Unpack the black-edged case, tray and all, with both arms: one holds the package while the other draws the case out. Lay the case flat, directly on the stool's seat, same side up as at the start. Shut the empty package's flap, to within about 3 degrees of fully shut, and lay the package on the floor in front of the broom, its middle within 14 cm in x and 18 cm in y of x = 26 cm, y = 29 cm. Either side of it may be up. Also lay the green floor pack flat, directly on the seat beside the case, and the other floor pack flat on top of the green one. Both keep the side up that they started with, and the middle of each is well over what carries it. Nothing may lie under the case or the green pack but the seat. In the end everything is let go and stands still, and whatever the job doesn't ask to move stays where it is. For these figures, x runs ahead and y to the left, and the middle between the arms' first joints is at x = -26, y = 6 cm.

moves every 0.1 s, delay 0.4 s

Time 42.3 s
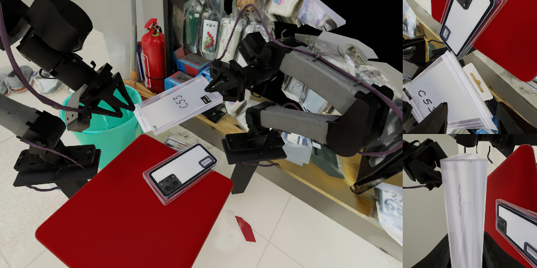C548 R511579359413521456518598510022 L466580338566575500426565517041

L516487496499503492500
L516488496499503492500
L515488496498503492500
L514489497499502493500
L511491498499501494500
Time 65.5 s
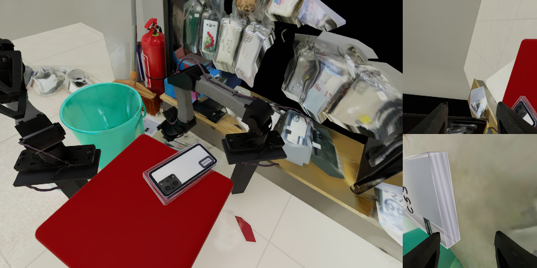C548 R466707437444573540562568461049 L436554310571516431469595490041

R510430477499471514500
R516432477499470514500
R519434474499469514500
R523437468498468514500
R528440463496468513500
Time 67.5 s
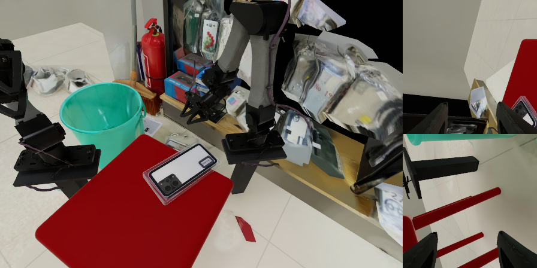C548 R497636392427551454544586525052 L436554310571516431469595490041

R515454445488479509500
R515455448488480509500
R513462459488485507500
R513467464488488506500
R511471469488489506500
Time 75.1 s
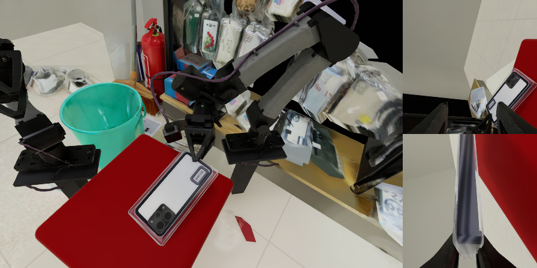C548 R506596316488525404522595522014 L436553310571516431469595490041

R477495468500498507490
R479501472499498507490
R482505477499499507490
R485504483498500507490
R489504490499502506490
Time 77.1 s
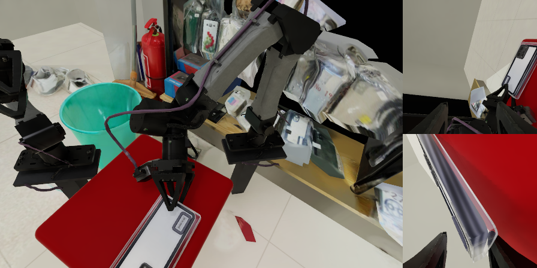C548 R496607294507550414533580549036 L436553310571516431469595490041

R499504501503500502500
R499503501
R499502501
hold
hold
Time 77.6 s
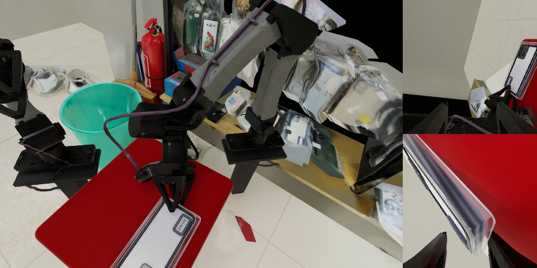C548 R497609295508555417536576554036 L436553310571516431469595490041

hold
hold
R499499507
R499499514
R498496522
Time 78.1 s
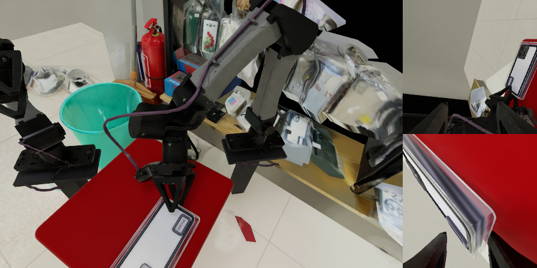C548 R496610295507557418535576555036 L436553310571516431469595490041

R498492527
R499479526
R502467523497498500500
R507467529500499501507
R513472538504500501507
R519481545507501500500
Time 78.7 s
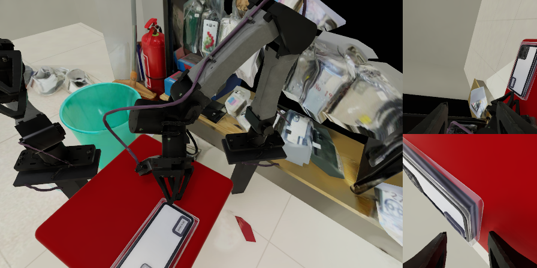C548 R495611301507559419536574557036 L436553310571516431469595490041

R517489534506501499500
R517495535508501500500
R516498538510501500500
R515499547511502501500
R513498537509501501500
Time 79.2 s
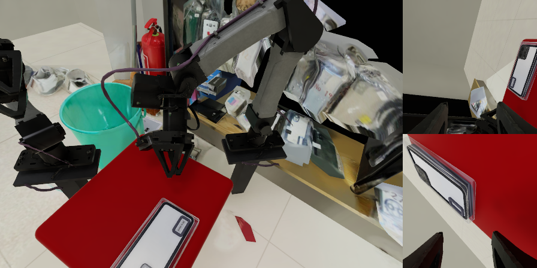C548 R495603314504562422535573559042 L436553310571516431469595490041

R514502536509500501507
R515506537510500501507
R515509544511501501500
R514508535509501500500
R516514532510500499500
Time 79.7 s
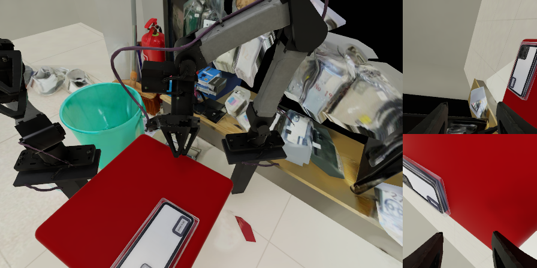C548 R497604328502570429537566566044 L436553310571516431469595490041

R518519533510500498500
R518525539511501498500
R518522532509501497500
R516526527509500496506
R513531526509499496506
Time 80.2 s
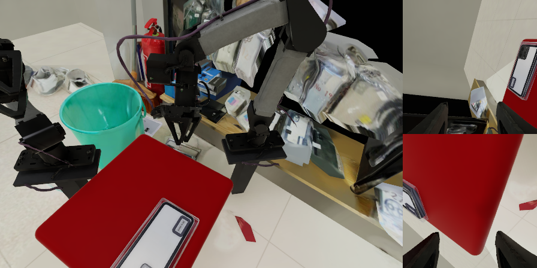C548 R498607341498578438535559573049 L436553310571516431469595490041

R511539531510501496500
R508533525508501497500
R504535522509500499500
R499538520510500500500
R498546522511501499500
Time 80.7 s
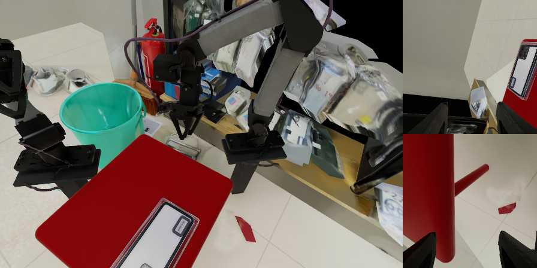C548 R500615353498585447536550578054 L436553310571516431469595490041

R499538518508502498500
R497538517508502500507
R495540517509502500507
R495547518510502500500
R498537515508502499500
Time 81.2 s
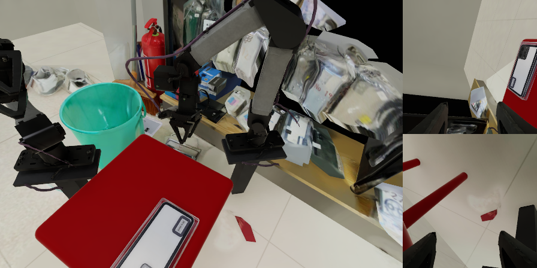C548 R499628360500590456537541584054 L436553310571516431469595490041

R496537515508503500500
R495538516508503501500
R495546517509503500500
R500537514507503500500
R499536516508504501506
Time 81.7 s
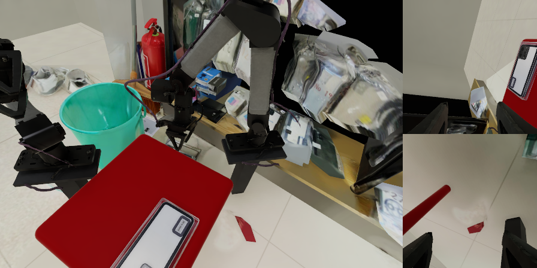C548 R495642365500594465536533587061 L436553310571516431469595490041

R498536518508504501506
R498544521508505501500
R501535518506504500500
R498532523506504502500
R496531527507504504500
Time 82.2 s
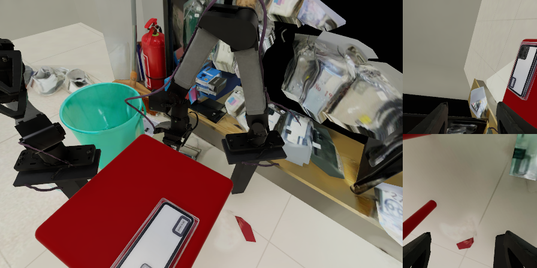C548 R492655369498596472535527590065 L436553310571516431469595490041

R496537530507504504500
R497529525506503503500
R496528527506502504505
R495528530506502506505
R497534535506502506500
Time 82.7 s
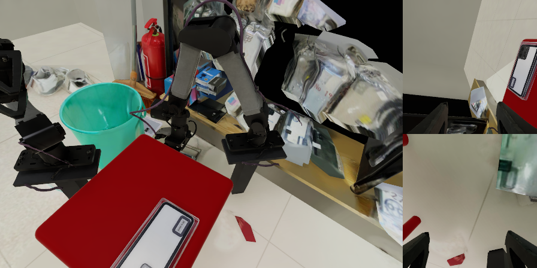C548 R491669375497597477538522590066 L436553310571516431469595490041

R501527527505502504500
R501526528506502504500
R500526530506502505500
R501531533506502505500
R505526528505502503500
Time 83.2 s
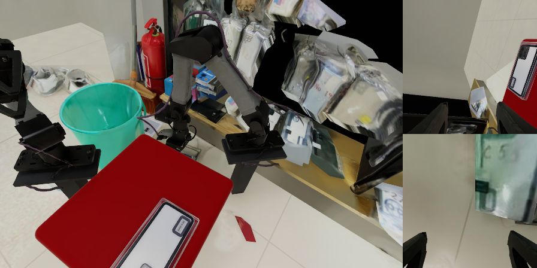C548 R490682385492598482540520589071 L436553310571516431469595490041

R505522524504501503500
R503518520504501503500
R504517519503502503500
R506516516503502502500
R506513513502502502500
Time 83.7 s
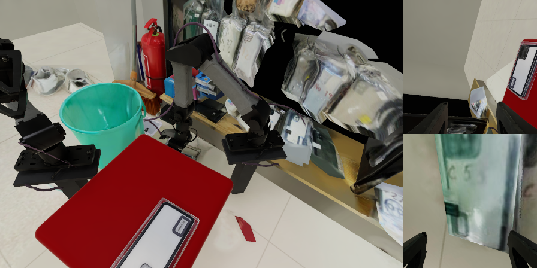C548 R490692394488598486541518589071 L436553310571516431469595490041

R507512511
R506510510
R506510509502502501500
R507509508
R508510507
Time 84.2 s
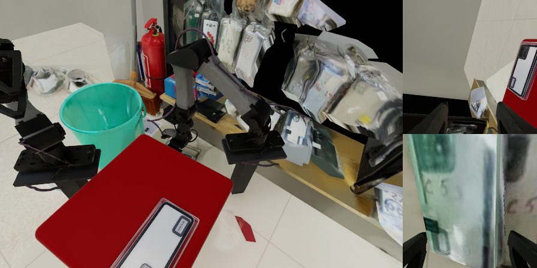C548 R490698400484598489541517590071 L436553310571516431469595490041

R508508506
R507506505
R508504503
R509504502
R509504502
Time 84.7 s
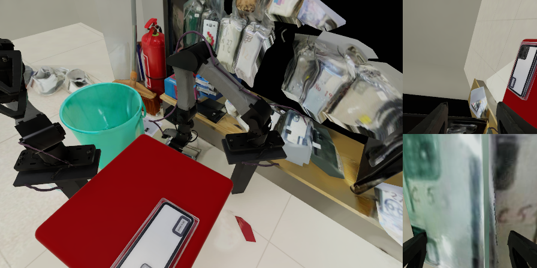C548 R490701403482598490541516590071 L436553310571516431469595490041

R509504502
R508503500
R507502499
R505501498
R505501497
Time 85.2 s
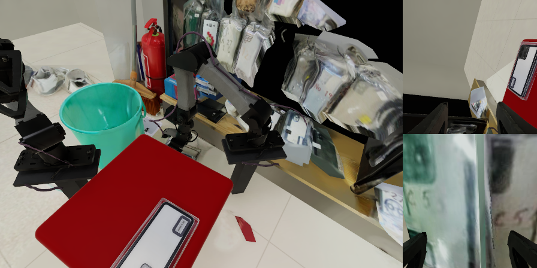C548 R490701404482598491541516590071 L436553310571516431469595490041

R505501498
R503500498
hold
hold
hold
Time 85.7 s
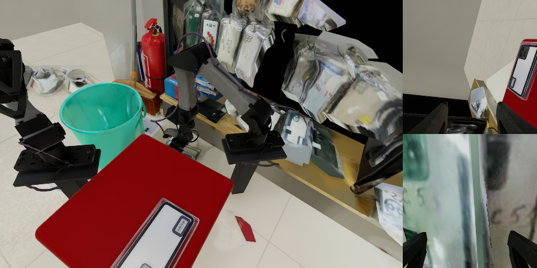C548 R491702404482598491542516590071 L436553310571516431469595490041

hold
R500504500
R500508500
R500510500500501500500
R497510501
R493506504
R489505507502502503500
R490506507502502503500
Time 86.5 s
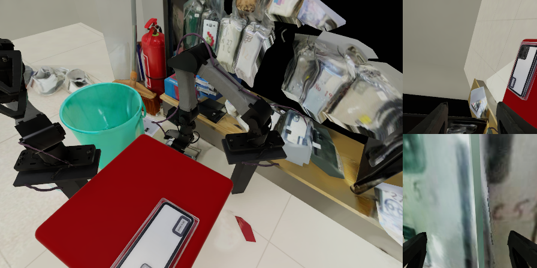C548 R493703403484598490542516589071 L436553310571516431469595490041

R491507506502501502500
R491505505
R491505505
R491504505
R492504505
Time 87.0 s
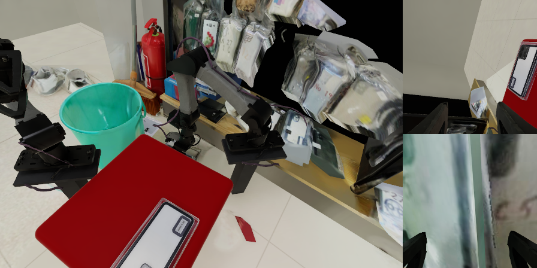C548 R494706402484598490542516589071 L436553310571516431469595490041

R492504505
R491504505
R491504505
R492504505
R492504505
R491504505
R492504505
R491504505
R492504505
R499504501501502502500
R506504497501503502500
R513504494501504502500
R518504492501505502500
R523504489500505500500
R529505485499505498500
R532505483498505497500
R533505481498505497500
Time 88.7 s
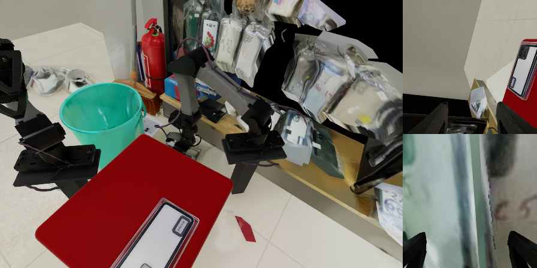C548 R494706402480598493543515589071 L436553310571516431469595490041

R534505481497506496500
R534505481497506496500
R527505485497505496500
R521505488497504495500
R516500490497503495500
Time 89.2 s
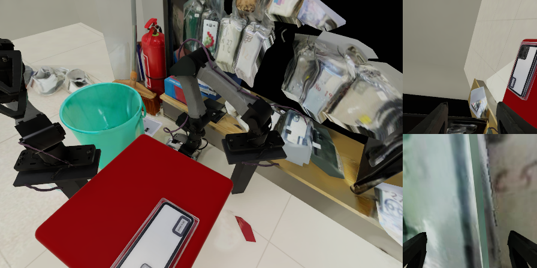C548 R501706399477597496546515588071 L436553310571516431469595490041

R515496490496502495500
R515491490497502496500
R513487492497502496500
R507480496498502498500
R496475504
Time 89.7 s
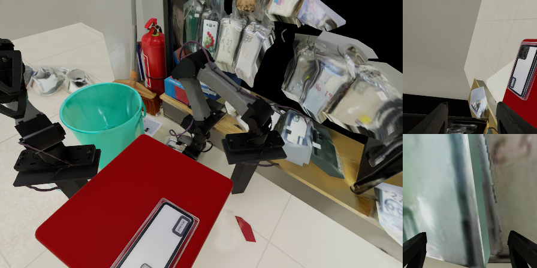C548 R505706397476597497548515586071 L436553310571516431469595490041

R482472518496499501500
R474473528490496499500
R479479524489496498500
R473482519484492498495
R475484508478488495495
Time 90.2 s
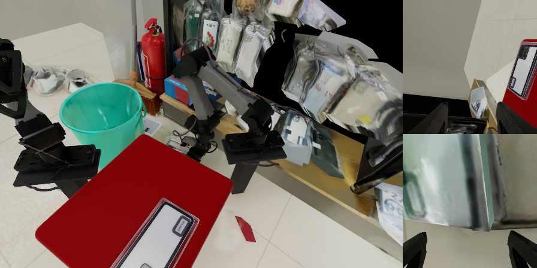C548 R511702393481598494549515586071 L436553310571516431469595490041

R474486503472486493494
R471486504471487493500
R490490489474490492500
R504494474472490489500
R508494470472491489500
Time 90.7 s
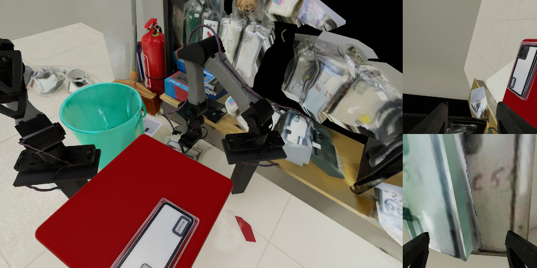C548 R498698407482597483546523586066 L436553310571516431469595490041

R499493480474492491500
R496489486479494494500
R497487485480494495500
R501488482481495495500
R501491482482495495500
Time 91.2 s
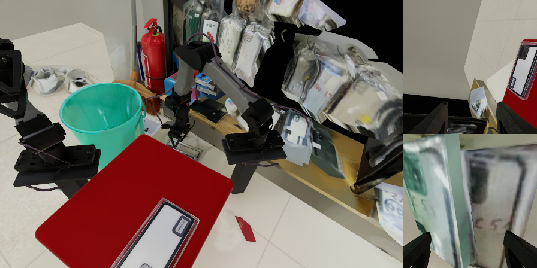C548 R488698413491592463538538584064 L436553310571516431469595490041

R501491482482496495500
R499490484483496496500
R498489485483496496500
R500488484485497496500
R502487483487498497500
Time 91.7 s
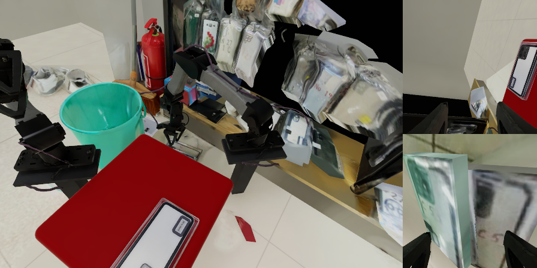C548 R484698414496587451534547581064 L436553310571516431469595490040

R505486482488499497500
R504487483490499497500
R502489486491500498500
R502489487492500498500
R502491489493500498500
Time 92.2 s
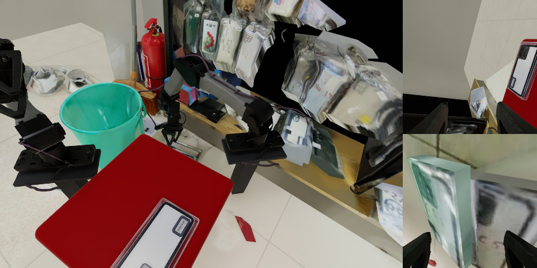C548 R482699414500583444532553578064 L436553310571516431469595490040

R503493491494500498500
R503495494496500498500
R503497496
R502499498
hold
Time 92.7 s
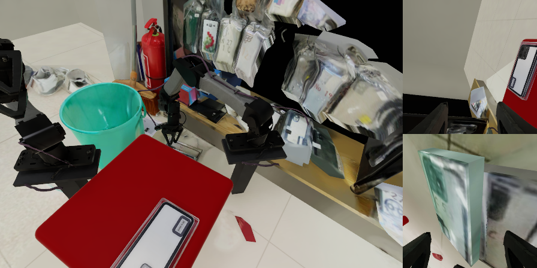C548 R483697412500580439533557575064 L436553310571516431469595490040

hold
hold
hold
R497496504505503503500
R495491507510506505500
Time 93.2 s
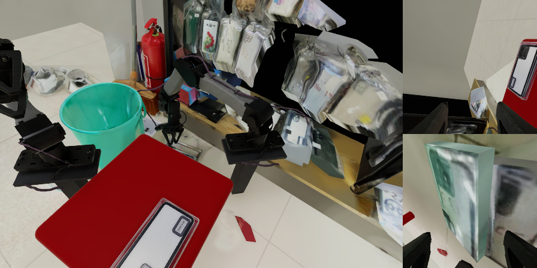C548 R483696410501577437534559573064 L436553310571516431469595490040

R491488511516510509500
R476482525523514514500
R462482538530516519500
R458486541532516520500
R461491537531517519500
R463494534531517519500
R461496533532517519495
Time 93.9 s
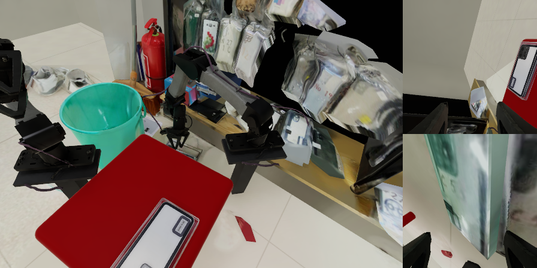C548 R489695405497580440539556573064 L436553310571516431469595490040

R456495536533517520495
R446500537535516520500
R439504536535516520500
R445499535529513518500
R455505528524512515500
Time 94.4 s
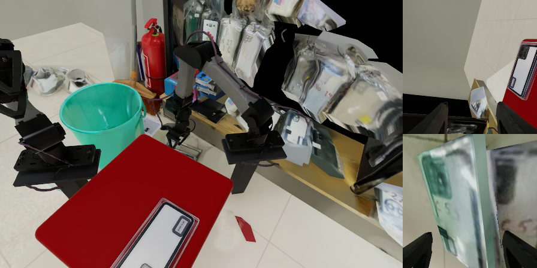C548 R486697406479591464546542579060 L436553310571516431469595490040

R469510522518511511500
R473512519516510509500
R471507519515508509500
R469497520514506510500
R471500520512505511500
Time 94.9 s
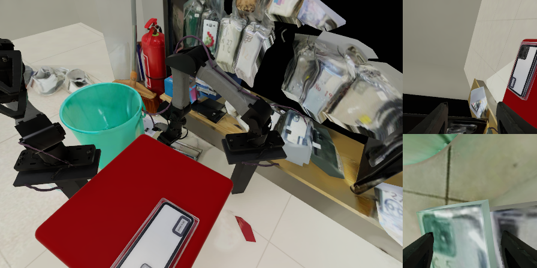C548 R473702409465593491549527583059 L436553310571516431469595490040

R476503519510505510500
R478505517509504509500
R480506516508504509500
R482508514508503508500
R486511512508503508500
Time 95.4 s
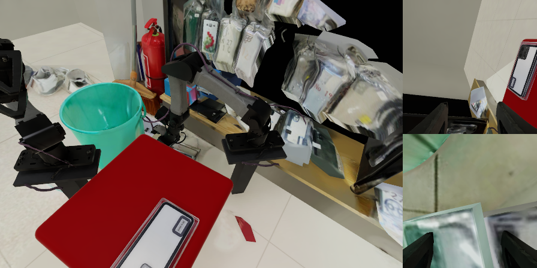C548 R471706410465594499553521583059 L436553310571516431469595490040

R489514510507503507500
R490514509507503507500
R491513509507503506500
R493513508507503506500
R495513507506503505500
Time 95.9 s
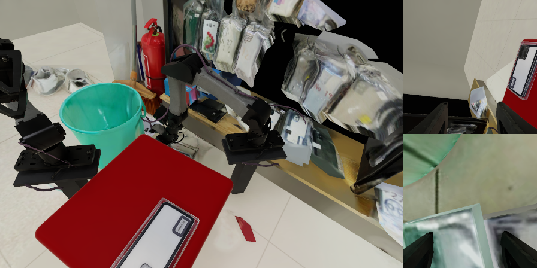C548 R468706412463593500553521582059 L436553310571516431469595490040

R495514506506503505500
R496513506506503504500
R496514506506503504500
R496513506506503504500
R496514506506503504500
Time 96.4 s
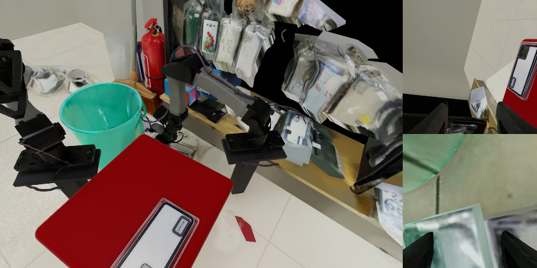C548 R467706413461592501552521583058 L436553310571516431469595490040

R497514506506503504500
R497514506506503504500
R496514506506503504500
R497514506506503504500
R497514506506503504500
R497514505506503504500
R498514505505503504500
R498514505505503503500
R498514505505503503500
R501512501505503503500
R505510497504503502500
R511510494503503500500
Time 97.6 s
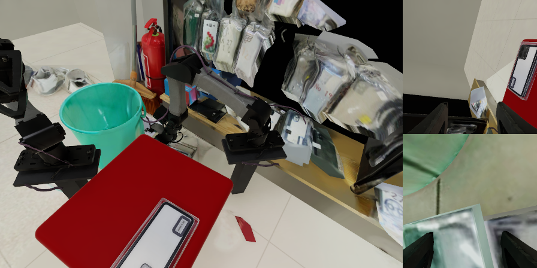C548 R466706413460592502552521583058 L436553310571516431469595490040

R517511491502504498500
R525511488500504496500
R531511484498504493500
R537511482496504491500
R545512478494504488500
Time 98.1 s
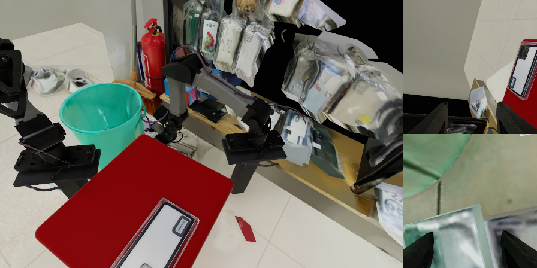C548 R466706413458591503552521583058 L436553310571516431469595490040

R552512475493504485500
R556512473491504483500
R552512475492504484500
R551513475492504483500
R552512475492504483500
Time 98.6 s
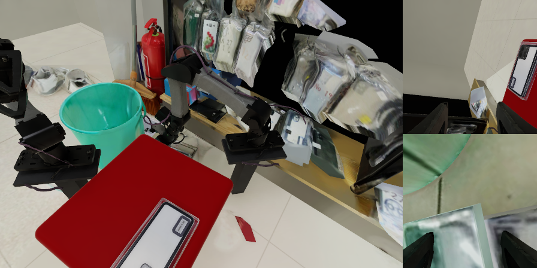C548 R468706412457590504551521583058 L436553310571516431469595490040

R553512474491504483500
R553512474491504482500
R551512476491504483500
R551512476491504483500
R552512475491504483500
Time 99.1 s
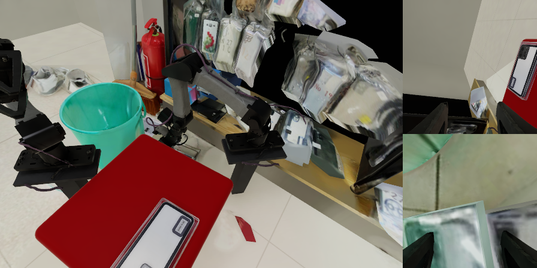C548 R472706409461592502552521583058 L436553310571516431469595490040

R553512475491504482500
R554512475491504482500
R551512476491504483500
R550512477491504483500
R548512478492504484500
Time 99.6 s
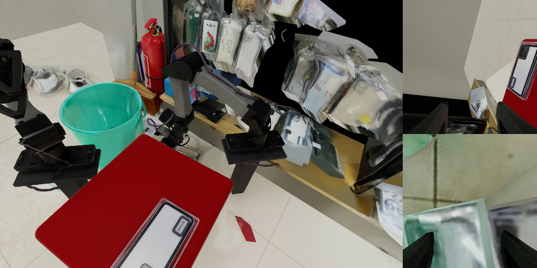C548 R475706408463593500553521583058 L436553310571516431469595490040

R548512478492504484500
R547512478492504484500
R547511478492504484500
R547511478492504484500
R547512478492504484500
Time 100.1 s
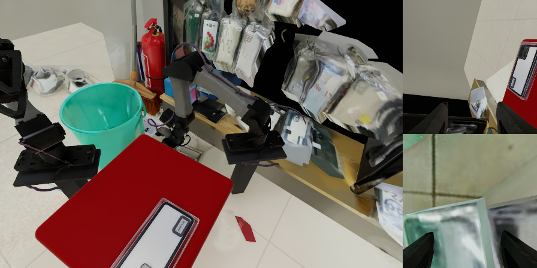C548 R476706407464593499553521582058 L436553310571516431469595490040

R547512478492504484500
R547512478492504484500
R547511478492504484500
R547512478492504484500
R547512478492504484500
R500500500500500500500
hold
R502501499
R504501498
R504494498
R503487499
R493486505501502501500
R483486512503503503500
R483487513504503503500
R476489519505503505500
R471490524507504507500
R469491525508504508500
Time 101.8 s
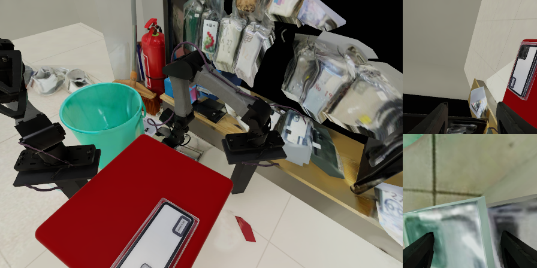C548 R477706407466594499553521582058 L436553310571516431469595490040

R470495524508504509500
R476501520507504507500
R485502515506504506500
R488504513506504505500
R489507512506504505500
